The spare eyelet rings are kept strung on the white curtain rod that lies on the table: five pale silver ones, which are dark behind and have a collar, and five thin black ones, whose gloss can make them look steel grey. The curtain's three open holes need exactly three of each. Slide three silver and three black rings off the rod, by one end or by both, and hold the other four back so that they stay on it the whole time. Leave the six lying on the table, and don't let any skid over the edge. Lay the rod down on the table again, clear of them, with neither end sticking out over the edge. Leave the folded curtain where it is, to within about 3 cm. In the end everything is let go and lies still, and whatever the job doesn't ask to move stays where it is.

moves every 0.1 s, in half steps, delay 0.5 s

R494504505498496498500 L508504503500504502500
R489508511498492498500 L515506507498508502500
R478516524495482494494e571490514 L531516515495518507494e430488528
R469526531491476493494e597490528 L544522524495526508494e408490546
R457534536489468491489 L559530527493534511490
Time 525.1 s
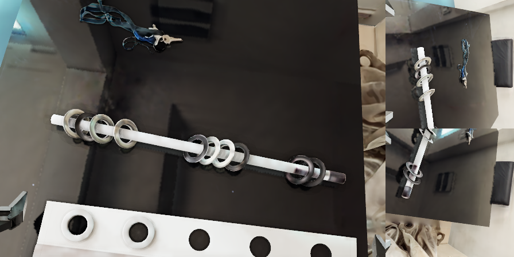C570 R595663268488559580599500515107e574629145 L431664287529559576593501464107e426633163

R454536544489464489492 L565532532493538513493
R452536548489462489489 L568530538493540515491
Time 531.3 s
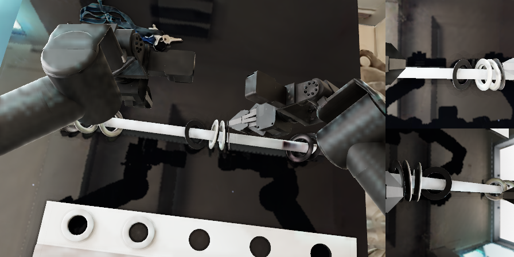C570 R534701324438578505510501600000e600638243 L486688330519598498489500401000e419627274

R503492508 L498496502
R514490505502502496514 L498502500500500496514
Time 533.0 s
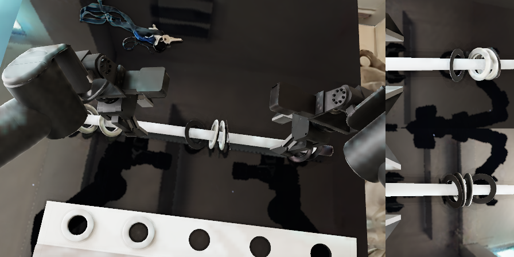C570 R555698318458591507514499599059e611632237 L486699326542591494487500401059e411633263

hold
R492514503 L508514499
R484526503 L514528499
R474540502500498502488 L522544494500500500488
R470550503498498502488 L524552494498500500488
R478544500498500500486 L520542494498500500486
R486530501500502500492 L514530497500500502492
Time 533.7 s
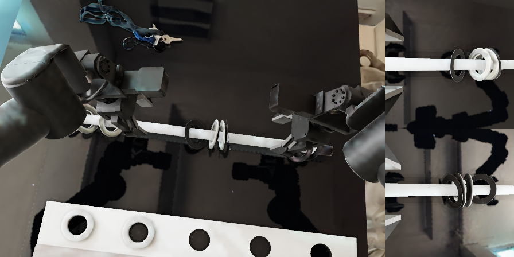C570 R555698318458591507514499599059e611633237 L486699326542591495487500401059e412634263

R494516501500502500460 L508516497500500502460
R496510498500500500460 L506510495498500500460
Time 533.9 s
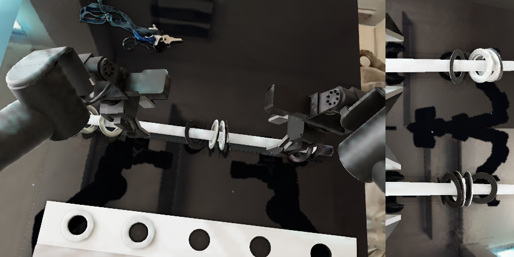C570 R553701318458591507513499599058e609634238 L487702326542590495487501401058e413635263

R498506500500500500470 L502506500500500500469
R498504500500500500478 L502504498500500500479
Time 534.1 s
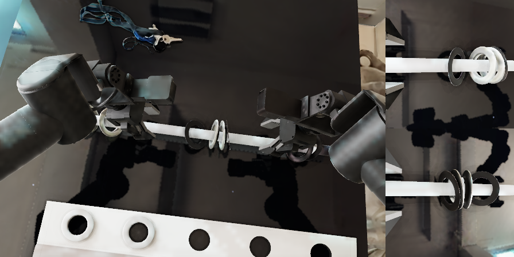C570 R550706318458590506513499599048e607636239 L489707325542590495487500401048e415637263

R498504500500500500478 L502504496498500500479
R500504500500500500478 L502504496498500500479
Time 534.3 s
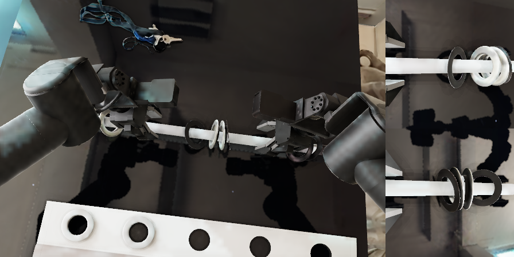C570 R549708319458591507513499599037e605637239 L490709325542591495487500401037e417637263

R500504500 L502504496
R500504500 L502504496
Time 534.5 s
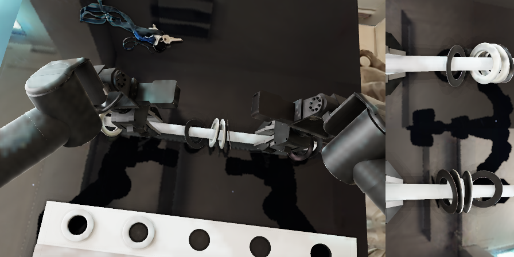C570 R549708318458591506513499599022e605637239 L491709325542591495487500401022e417638263

R500504500 L502504496
R500504500 L502504496
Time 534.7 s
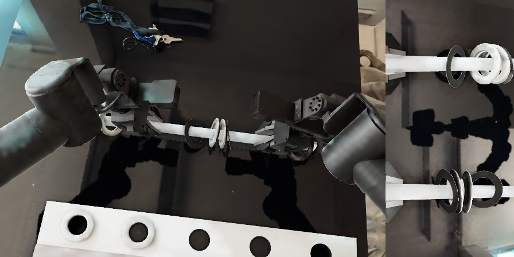C570 R549708319458591506513499599022e605637239 L491709326542591495488501401021e417638263

R500504500 L502504496
L502504496
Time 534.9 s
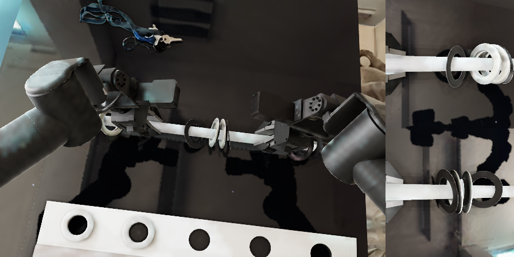C570 R549708319458590506513499599022e605637239 L491709326542591495488501401021e417638263

L502504496
L502504496
L502504496
R496500502500500502490 L498494498498500504490
R493496507501500506490 L496484500501500506490
R485486515501498512490 L489460509501500512490
R480474526502498518490 L483438516501500516490
R477466534504498520490 L482424524506498518490
R473464536504498522490 L480420524506498520490
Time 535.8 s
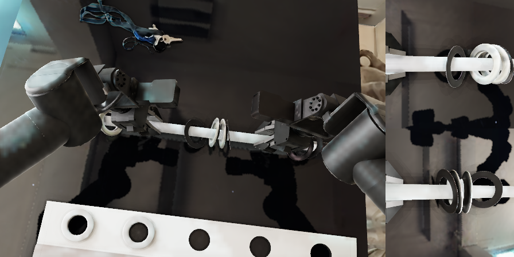C570 R549708319458590506513499599022e605637239 L490709326542591495488500401021e417638263

R471466537504498520490 L480426524504498518490
R471470535504498518490 L480432524503498516490
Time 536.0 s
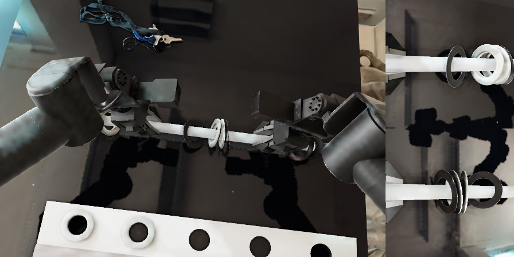C570 R548708319455589506512500599022e605637240 L489708325539592495489499401021e417637264

R471476533503498516490 L478444520503498514490
R470480529503498514490 L479454518503500512490
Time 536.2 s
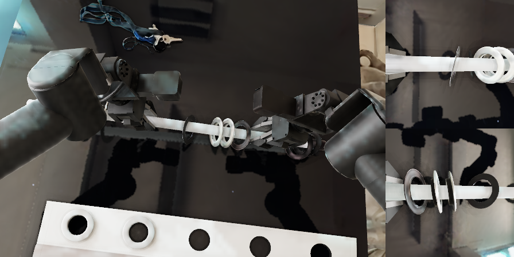C570 R545706321449586505511500599022e604637241 L487701327532594495490499401021e417634266

R474486524501500510490 L481468514503500508490
R480490520 L485478511502500504490
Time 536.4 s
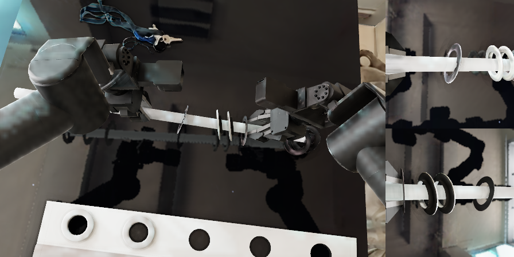C570 R542703324443582505509500600022e602637242 L485694329525597497491499400021e417631269

R483492518500500504490 L487486509
R485494515 L489490507500500502490
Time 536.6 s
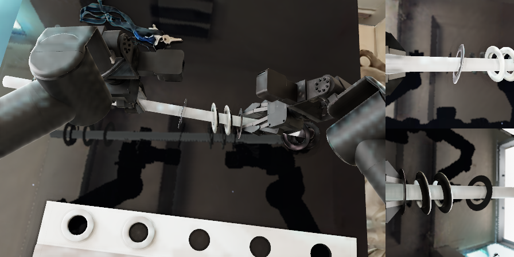C570 R538700327437578505508500600022e599638245 L481687332519598498493499400021e416627273

R485494515 L486494505
R483494516502500500490 L486494505
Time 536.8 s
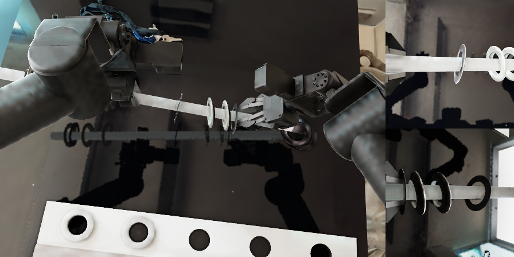C570 R536700329435576505507500600022e598638246 L480685333516599498493500400021e416625274

R479492518502498502490 L483490508498498500490
R476490520 L479486510
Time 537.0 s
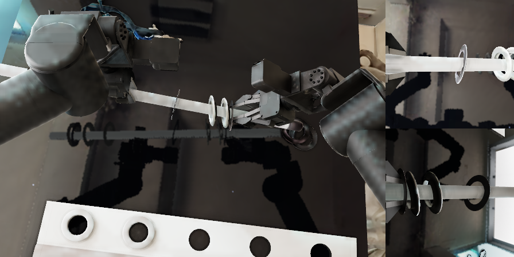C570 R534699330434575505507500600022e596638248 L477683334515599499493500400021e415624274

R468484525502498504490 L473480512500498502490
R462480527 L467474515500498504490
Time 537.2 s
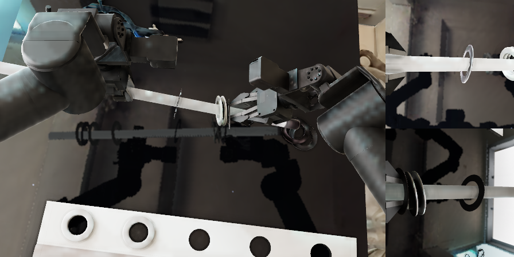C570 R533699331433575504507500600022e595638248 L476683334514599499494500400021e415624274

R458474528502498504490 L463466515500498504490
R456468526503498506490 L459462514500498504490
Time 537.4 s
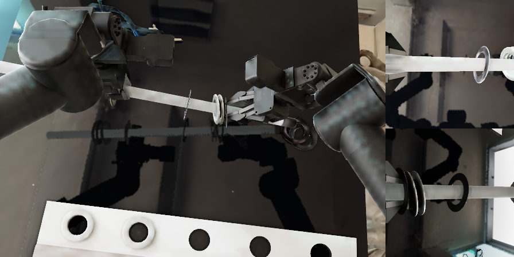C570 R531699332433574504506500600022e593638250 L475683335513599500494500400021e414623274

R456462522503498506490 L459458512
R457458516 L461454507500498502490e472460500
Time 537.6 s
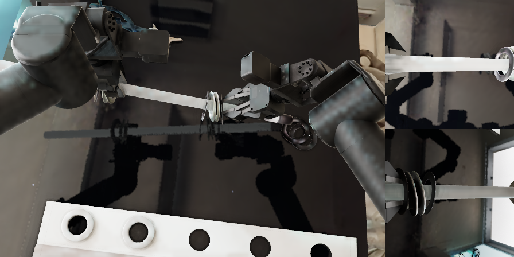C570 R528698333433574503505500600022e591638252 L472682336513599499495500400021e413622274

R467466511 L472462504e478462502
R477474510 L480470504
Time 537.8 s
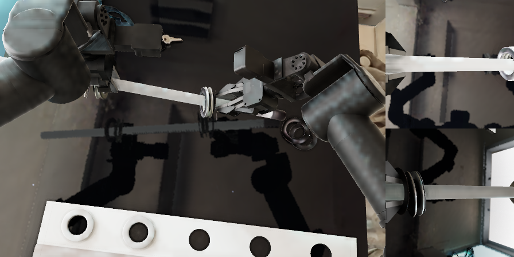C570 R525697336432573503504500600022e588637254 L469679338511599500496500400021e412621274

R491484507 L492484503
R497490506 L498490502
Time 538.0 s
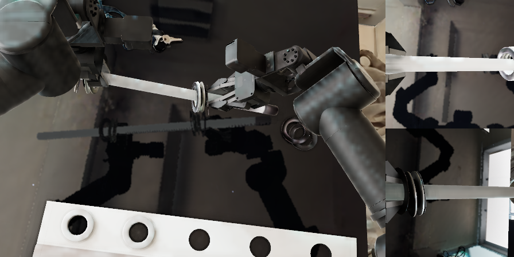C570 R520694337431572502503500600022e585636256 L464676339510599500497500400021e410618274

R499494506 L502494500
R499494506 L502494500
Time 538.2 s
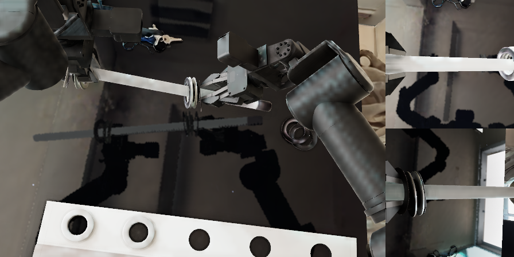C570 R516691338430572502503500600022e583636257 L460672339510600499498499400021e407615274

R499494506 L502494502
R501494506 L502494502
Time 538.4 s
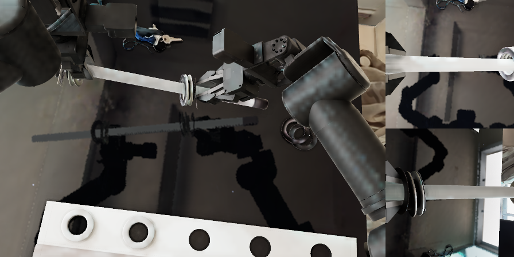C570 R514689338430571502503500600022e583636258 L459670340509600499498500400021e406613274

R500496504 L502496500
R500496504
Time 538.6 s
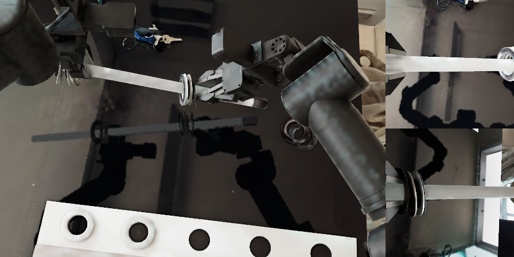C570 R514689338430571502503500600022e583635258 L458670340509600499498500400021e406613273

R500498504
hold
hold
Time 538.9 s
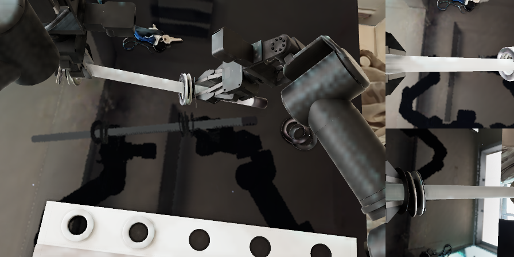C570 R514689339430571502503500600022e583635258 L458670340509600500498500400021e406613274

hold
R512498497500500498490 L510510495500502496490
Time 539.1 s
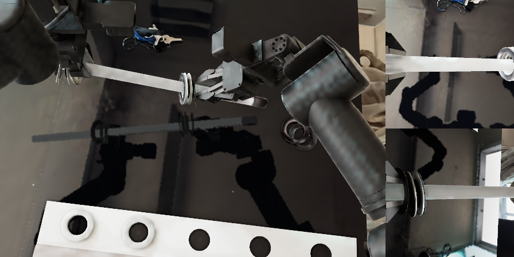C570 R514689339430571502503499600022e583635258 L458669340509600500498500400021e406613273

R524498494499500492490 L519518492499502492490
R549498484498502482490 L539540485498502482490
R568498476500502472490 L554556479498502472490
R578496469499502466490 L566568474495504466490
R581494467497502464490 L572574472495504464490
R580492469499500462490 L576576471497502464490
